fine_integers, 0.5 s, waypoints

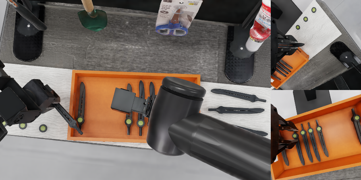R 413 -84 35, 0 -1 -100, 98 -22 0, 30. L 434 194 93, 19 -17 -97, 72 -65 26, 13. Camera 298 -21 950, 21 2 -98, 9 -100 0
41263,-8422,3484,24457,19646,-38,3038,43375,19375,9340,26518,11731,1527,1282

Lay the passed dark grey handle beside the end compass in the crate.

39908,-6997,10058,26217,16486,7655,3092,44416,6541,9564,26523,11654,1519,0
